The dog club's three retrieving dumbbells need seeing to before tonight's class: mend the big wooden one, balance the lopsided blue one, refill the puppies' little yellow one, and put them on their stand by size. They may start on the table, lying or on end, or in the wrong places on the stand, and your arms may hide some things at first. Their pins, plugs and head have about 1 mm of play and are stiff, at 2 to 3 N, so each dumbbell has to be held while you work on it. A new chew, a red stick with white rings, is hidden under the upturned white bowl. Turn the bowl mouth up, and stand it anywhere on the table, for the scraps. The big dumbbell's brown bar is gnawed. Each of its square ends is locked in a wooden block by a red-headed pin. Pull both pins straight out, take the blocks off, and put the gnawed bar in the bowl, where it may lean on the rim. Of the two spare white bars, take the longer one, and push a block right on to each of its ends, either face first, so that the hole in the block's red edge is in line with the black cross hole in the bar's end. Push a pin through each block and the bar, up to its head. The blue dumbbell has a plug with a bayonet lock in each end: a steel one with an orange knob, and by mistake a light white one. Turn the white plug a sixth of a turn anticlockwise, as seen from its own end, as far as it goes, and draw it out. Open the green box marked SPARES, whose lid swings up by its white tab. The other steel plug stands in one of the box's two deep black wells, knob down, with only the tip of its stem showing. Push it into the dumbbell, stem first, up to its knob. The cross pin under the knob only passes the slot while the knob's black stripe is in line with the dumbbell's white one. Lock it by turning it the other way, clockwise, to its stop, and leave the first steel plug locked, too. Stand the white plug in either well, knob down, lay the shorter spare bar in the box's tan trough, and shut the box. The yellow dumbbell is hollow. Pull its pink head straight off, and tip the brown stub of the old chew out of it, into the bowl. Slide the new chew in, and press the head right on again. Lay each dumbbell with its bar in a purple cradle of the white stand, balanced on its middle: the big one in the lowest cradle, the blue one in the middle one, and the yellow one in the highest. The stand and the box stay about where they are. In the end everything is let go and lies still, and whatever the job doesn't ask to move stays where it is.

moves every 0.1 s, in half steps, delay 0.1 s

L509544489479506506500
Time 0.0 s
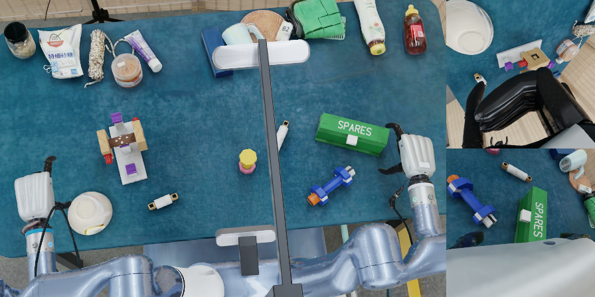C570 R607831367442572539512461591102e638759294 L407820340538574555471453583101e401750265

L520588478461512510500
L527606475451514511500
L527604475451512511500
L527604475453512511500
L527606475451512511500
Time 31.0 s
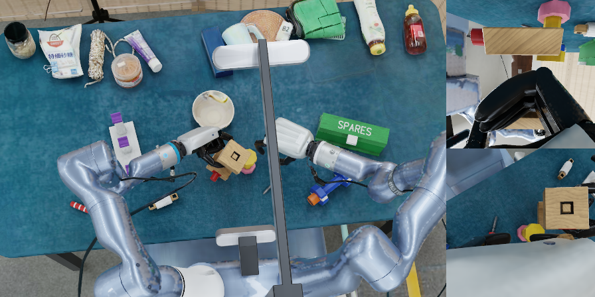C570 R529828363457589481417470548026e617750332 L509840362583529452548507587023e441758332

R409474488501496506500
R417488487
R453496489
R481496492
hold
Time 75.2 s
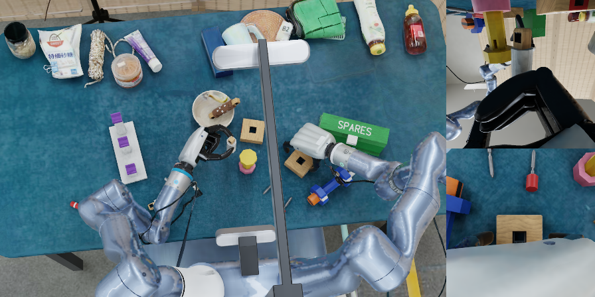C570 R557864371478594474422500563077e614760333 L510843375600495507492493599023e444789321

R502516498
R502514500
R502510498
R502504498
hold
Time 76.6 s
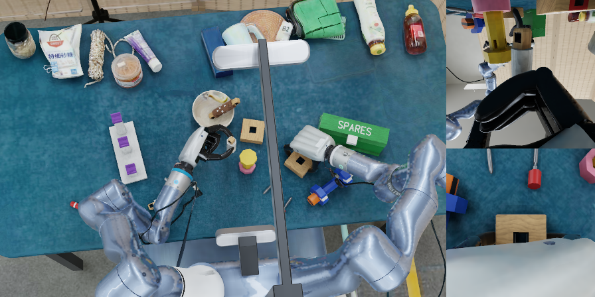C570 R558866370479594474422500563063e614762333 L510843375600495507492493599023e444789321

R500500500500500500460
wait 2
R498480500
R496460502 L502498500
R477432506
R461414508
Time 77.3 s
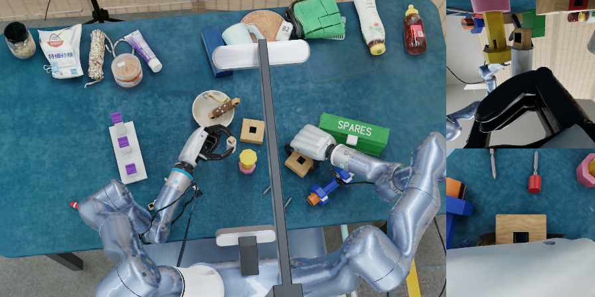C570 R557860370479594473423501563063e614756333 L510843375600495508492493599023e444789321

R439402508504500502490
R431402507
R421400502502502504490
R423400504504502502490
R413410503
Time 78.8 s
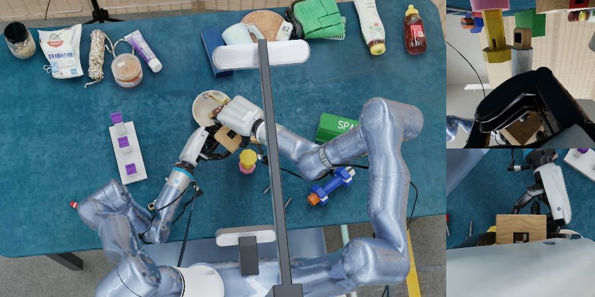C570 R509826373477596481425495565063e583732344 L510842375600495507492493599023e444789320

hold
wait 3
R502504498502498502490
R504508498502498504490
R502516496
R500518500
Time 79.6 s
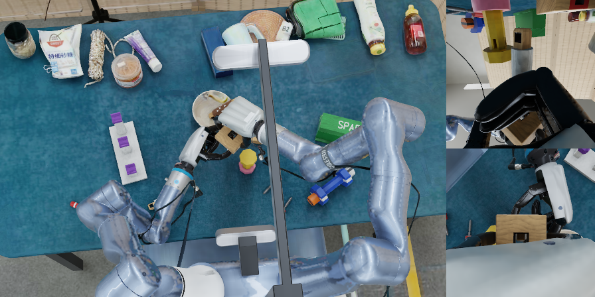C570 R510828373476595482424493565063e584734344 L510842375600495507492493599023e443789320

R500520502
R500522502
R500516500
R500514500
R502514502
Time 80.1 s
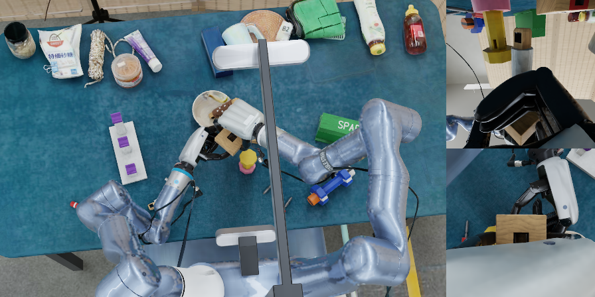C570 R510831373476595482424493564063e584738345 L510842375600495507492493599023e443789320

R502516500
R500516500
R500512500
R500506500
hold
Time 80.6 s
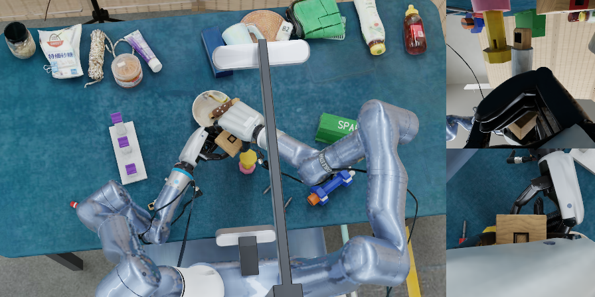C570 R510834373476595482424493565063e584741346 L510842375600495507492493599023e443789320

hold
hold
R500502502500500500524
R500502500500500500524
R500502500500500500519
R500500498500500500506
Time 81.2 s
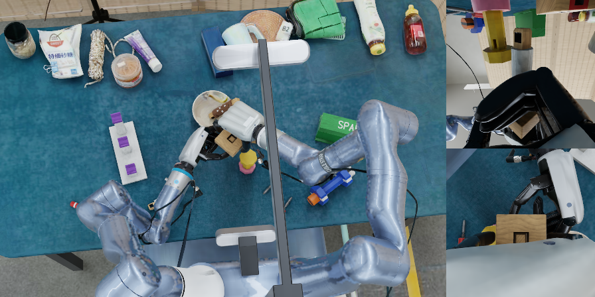C570 R510834374476595482424493565073e584741346 L510842375600495508492493599023e443789320

R502500498
hold
hold
R502472496
R503442494
R519426488496498502500
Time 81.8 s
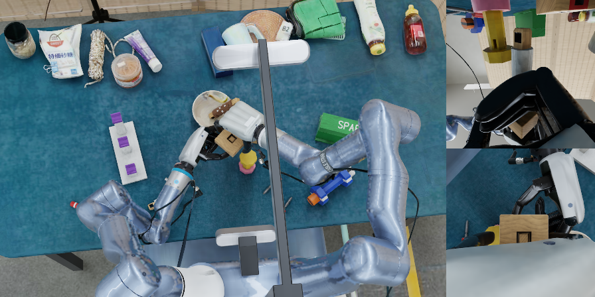C570 R511830373476595482424494565073e588737344 L510842375600495508492493599023e443789320

R540426480492500503500
R578456468489502505500 L496500498
R599480458487500507500 L494500495
R612502454485502504500 L476498475
R609502457488502503500 L462496456
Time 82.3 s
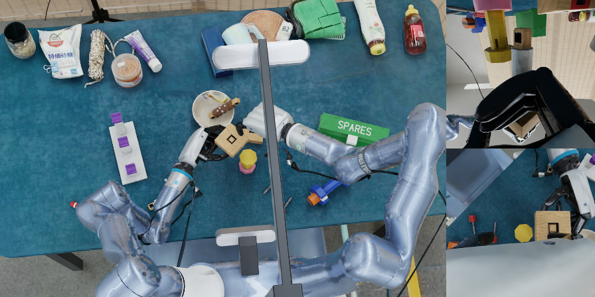C570 R529820364471591471424497565073e605728334 L509842372600494507493493599023e441789319

R584532465490502501500 L442496438
R563560478494500499500 L434492425
R530594487494500501500 L439494433
R510616497 L452494445
R496624496 L473496471e472498479
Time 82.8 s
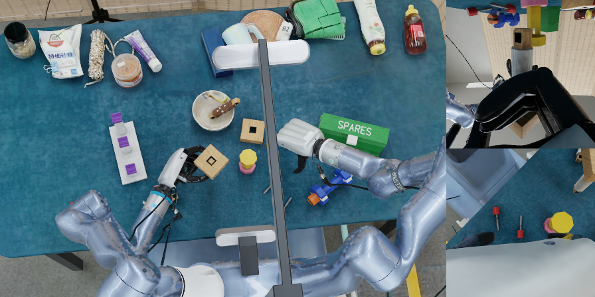C570 R543837359471590467425500566073e618740328 L495840356600495507492493599023e432788314

R496624496 L489500491e485498488
R498606496
R496588496
R496546498
R498516498
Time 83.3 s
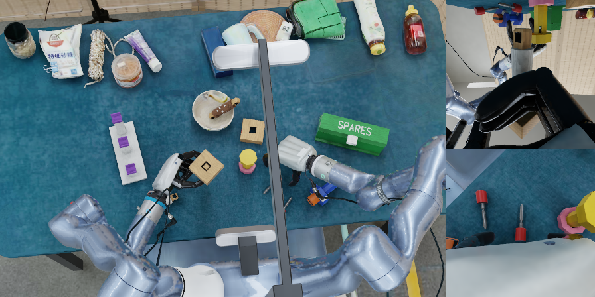C570 R542861358470589466425500566073e616761331 L494840355600495507492493599023e430788312

hold
hold
hold
hold
R498500500498500502460
R498500500498500502460
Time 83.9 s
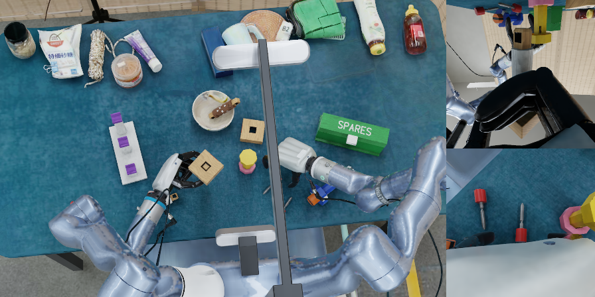C570 R542861358469589465425500566058e616762331 L494840355600495507492493599023e430788312

R500500500500500500476
hold
hold
hold
hold
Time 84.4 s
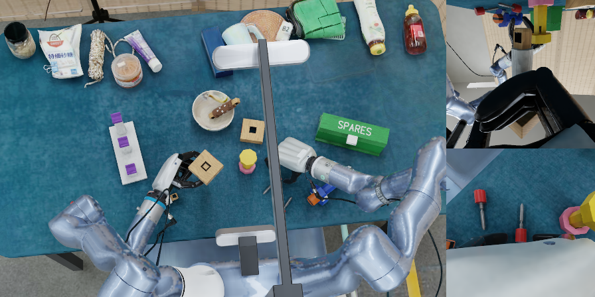C570 R542861358469589465425500566033e616763331 L494840355600495507492493599023e430788312

hold
R500512500
R498522498
R498524498
R500518496
R500514498
R500516498500502500500
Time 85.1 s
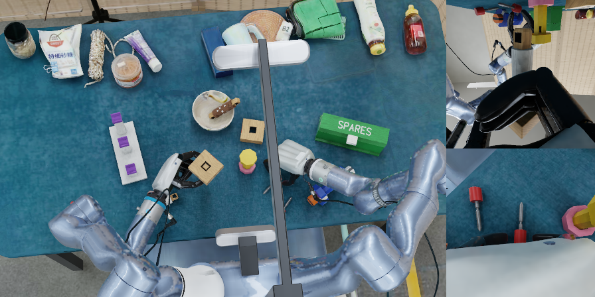C570 R541865358469589465425500566033e615767331 L494840355600495507492493599023e430788312

R500516498
R502516498
R502514498
R500508498
hold
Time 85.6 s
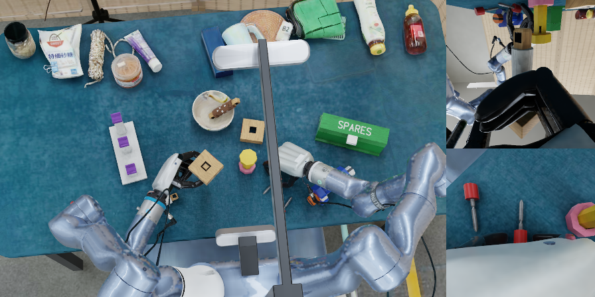C570 R541868358469589466425499567033e615769331 L494840355600495507492493599023e430788312

hold
hold
R502502500500500498470
R502502500500500498470
R500500498500500500490
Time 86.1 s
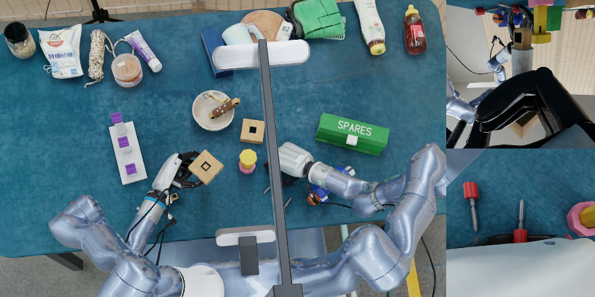C570 R542868358469589466426500567015e615770331 L494840355600495507492493599023e430788312

R500500498500500500490
R500500498500500500490
hold
hold
R498480500 L500498500
R496460500
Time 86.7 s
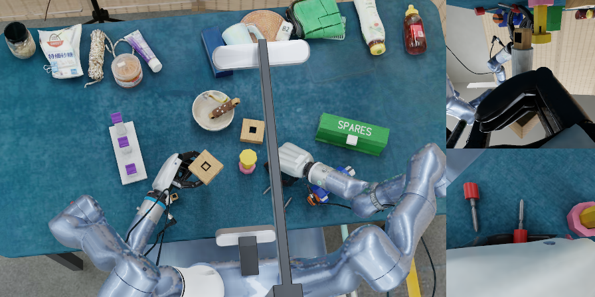C570 R541867357469589465426500567015e615768331 L494840355600495507492493599023e430788312

R478434496500500504490
R461420488
R441414488499498506490
R428414492497498510490
R429422527497498508490
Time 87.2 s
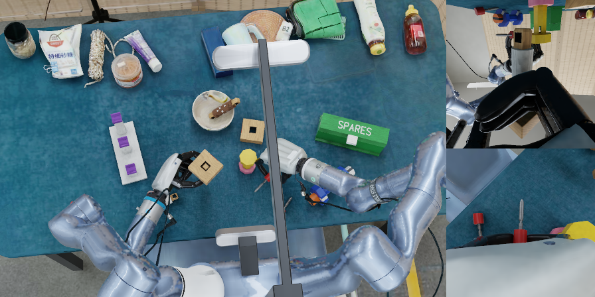C570 R531849354466587464425498566015e613757334 L494840355600495508492493599023e430788312

R434430555499498506490
R437436580502498504490
R440442590502498504490
R446452577
R450460557502500502490
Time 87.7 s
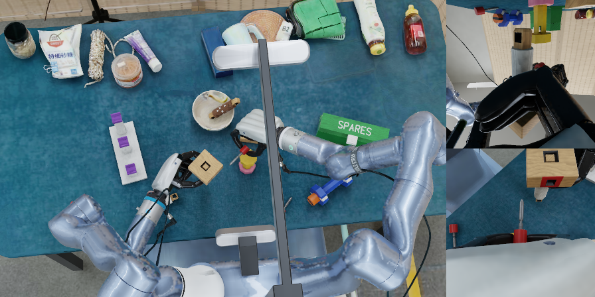C570 R515835371463585463425496566015e604747340 L494840355600495508492493599023e430788312

R458476520
R466488496
R483500486
R495500493
hold
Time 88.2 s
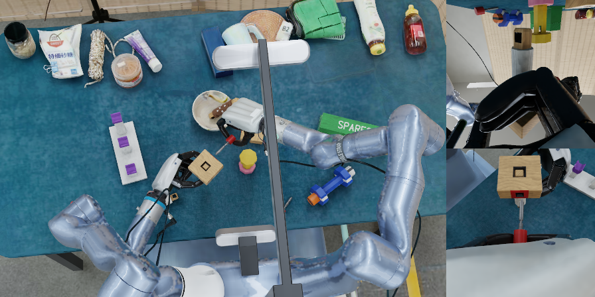C570 R509832373462585462425496566015e598745343 L494840355600495507492493599023e430788312

hold
R496502496
R493504491502498498490
R488504485
R484500482
R480500478
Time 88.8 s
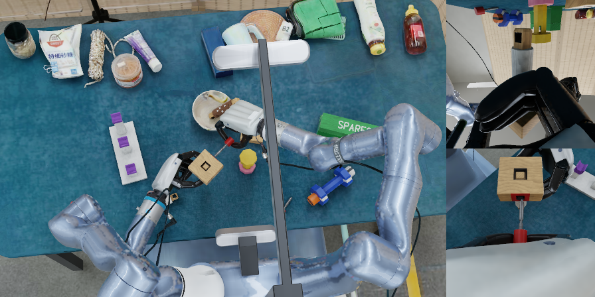C570 R507832370463585463424496565015e595744344 L494840355600495507492493599023e430788312

R477502473
R477502473
R480502476
R480502476
R482502476 L504498498
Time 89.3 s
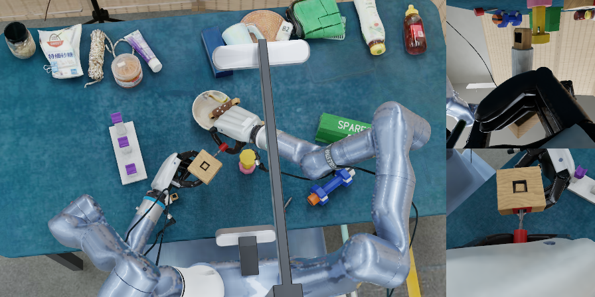C570 R504833368463586465426495567015e590744345 L493841355600496508491493599023e430788312

R481500472496496502490 L506496497
R479500470496496502490 L508496497
R486500484 L504498498
R487500487
R488500485 L504498498
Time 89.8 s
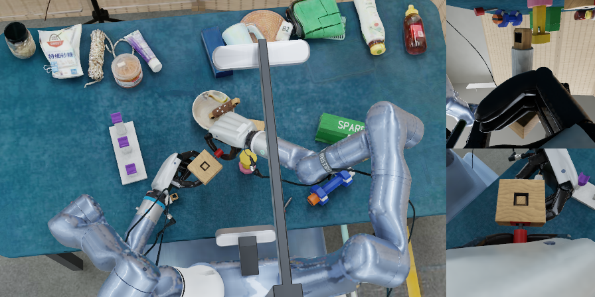C570 R501833363463585463425496566015e588745346 L493840355600495508492493599023e430788312

R491500489 L504498498
R494500495
R496500498
R496500496
R496500496
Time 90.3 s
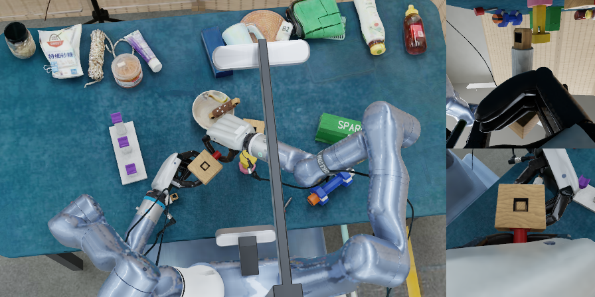C570 R500833362463585463425496566015e587745346 L494840355600495508492493599023e430788312

R496500496
R496498496
R496498498
R498498498
R498498498
R496498498
R496498498
R496498498
R496498498
R496498498500498502540
R496498498500498502540
R498500498500500500540
R498500498500500500540 L492504503
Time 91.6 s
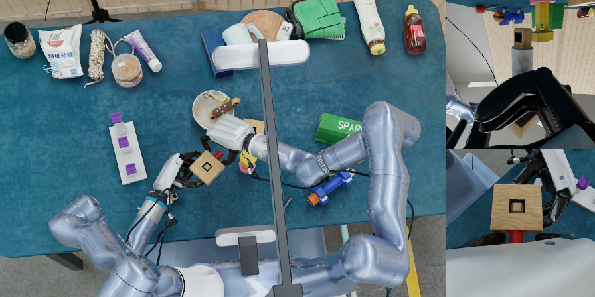C570 R500833362463585463425496566051e587745346 L495840354600494507493493600023e430788312

R498500498500498500529 L492504503
R500500500500500500513 L494504503
R500500500500500500505 L494504501
hold
hold
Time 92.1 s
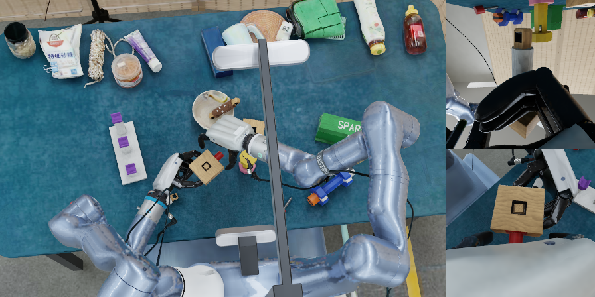C570 R500833362463585463424496565077e587745346 L494840355600495507492493599023e430788312

hold
R509482509498506502500
R518464518498512504500
R539480546495534512500
R558506564492552517500
R575540574488566519500 L500500504496500498490
R575556574488572521500 L501498506493498493490
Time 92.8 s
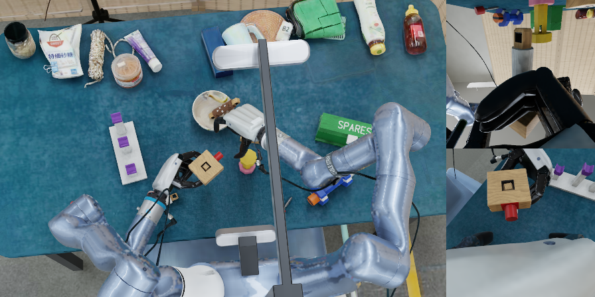C570 R511832373444578474451493587077e592750344 L494840355600494508492494600023e430788312

R576564578488576523500 L506496517476492479490
R574562578488576523500 L509492527463486468490
R561574565490562519500 L510490537454482461490
R549584551492550515500 L512490539449480454490
R527584527495528508500 L514490540447482454490
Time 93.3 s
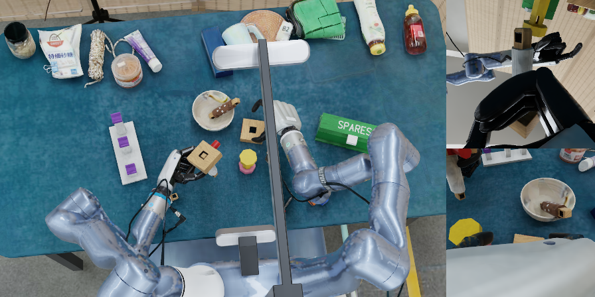C570 R527850391425565507508499600077e593771341 L495838362591470527483532593023e428782315

R511578511498512504500 L514490540447482454490
R502546502 L514490542447480454490
R504518498 L514490540447482454490
L515488532447482454490
L518488524447482454490
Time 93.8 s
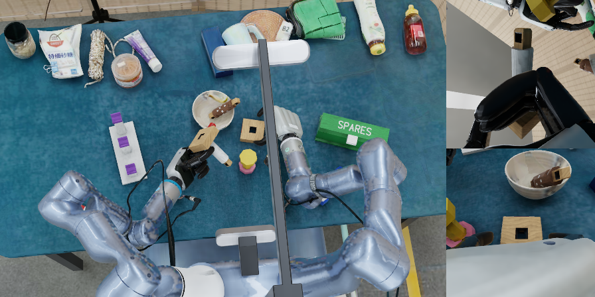C570 R528860392424564510513500599077e591781338 L497836372566457562493578562023e426771320

L522490504447482454490e478462496
L521488490447482454490e475468487
L518488482445480452490
L518488480445482452490
L520488478447482452490
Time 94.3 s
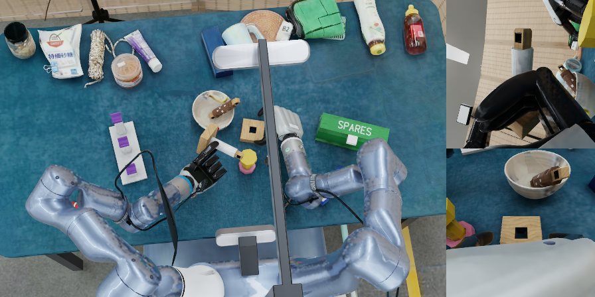C570 R529860392424564510513500599077e591781338 L502834370535473590525595519023e421762318

L521488476447482452490
L521488476447482452490
L521486476447482452490
L518488482456484459490
L514488485465488468490
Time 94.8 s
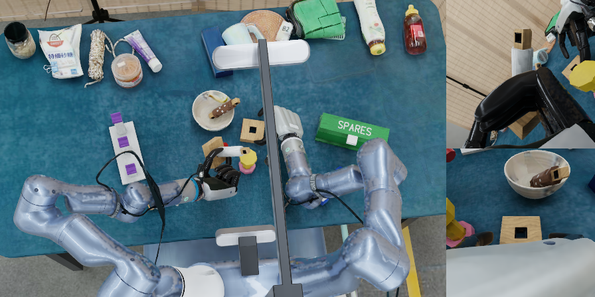C570 R529860392424564510513500599077e591781338 L506831365514508599561578485023e415760313

L509494493480494482490
L506494499495500493490
L502498500
L502496498
L502496498
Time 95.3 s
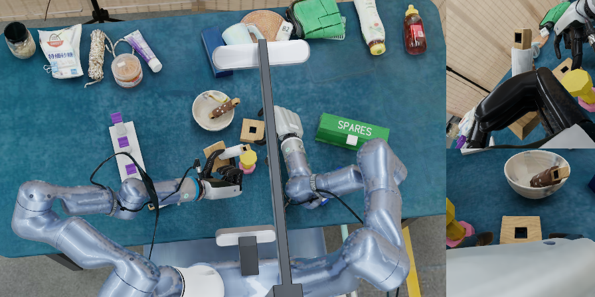C570 R529860392424564510513500599077e591781338 L506831364512516598567571480023e414761311

L504496498
L504496498
L504496498
L504496498
L504496498
L504498498
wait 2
R494510501
R490518503
R484520498
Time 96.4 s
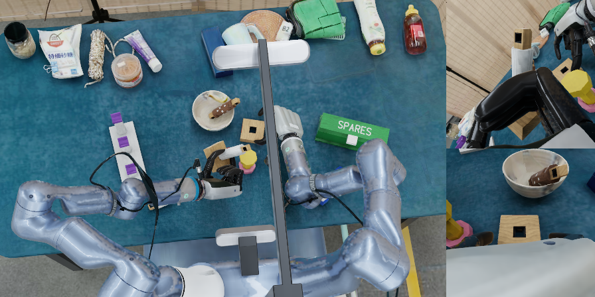C570 R529862393424564511514500599077e590782338 L507831364512516598567571480023e414761310

R486514499
R488512499
R488512499
R488512499
R488512499
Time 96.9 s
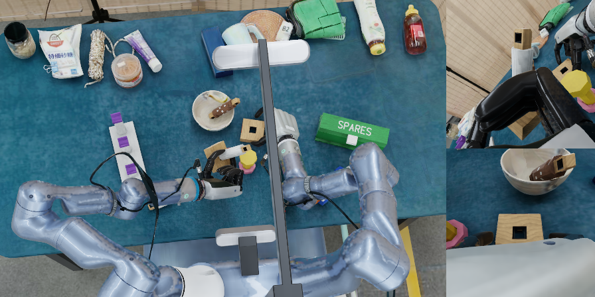C570 R526865393424564510514500599077e587785337 L507831364512516598568571480023e414761310

R490510499
R492506497
R494502499
R496500500
R496498500
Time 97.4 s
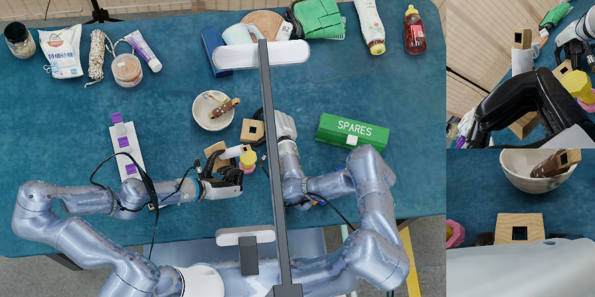C570 R526866393424564510514500599077e586786336 L507831364512516598568571480023e414761310

R496498498
R496500498
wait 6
R498498500500500500460
R498498500500500500460
R498500500500500500460
R500500500500500500460
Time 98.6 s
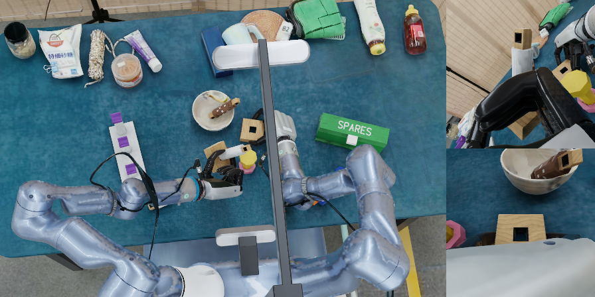C570 R525866393424564510513500599063e586786336 L507831364512516598568571480023e414761311

R500500500500500500460
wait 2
R500478500
R500456500502500500490 L498498498
R502418504513500511490
R504396504522500518490
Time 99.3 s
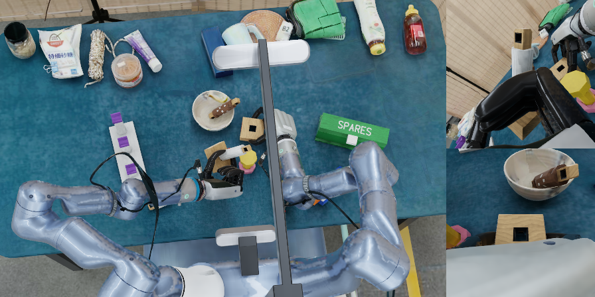C570 R524858393422561511512497599063e590783337 L507830363513516598568571480023e414761310

R510384501529498527490 L496502502
R510378497535494532490 L496502502
R516384484537486534490 L496502502
R513384473536480538490 L496502502
R515396455532468536490
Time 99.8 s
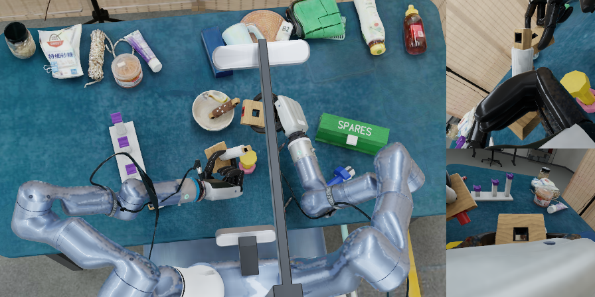C570 R525827390406529517508471595063e602779334 L507830363513516598568571480023e414761310

R512402441530458535490
R516432423519446530490
R518454409511436525490
R513494415505442513490
R504518426499450508490
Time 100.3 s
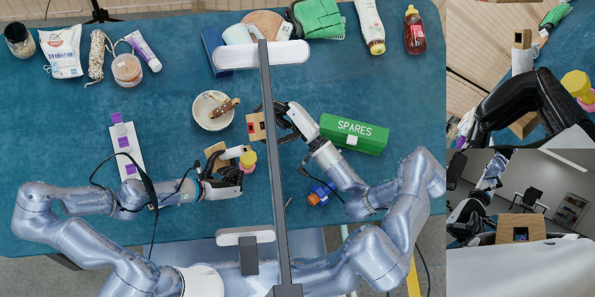C570 R527810369404498471474458587063e611775331 L507831363512516598568571480023e414761310

R489528455498470504490
R478528480500486500490
R485512492
R494504497
hold
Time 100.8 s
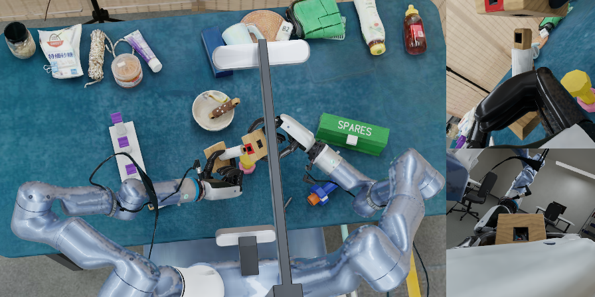C570 R525815363410496457462459583063e608778331 L507831363512516598568571480023e414761310

hold
R496502498502502498490
R494506497
R490510497
R488512501
R486512501
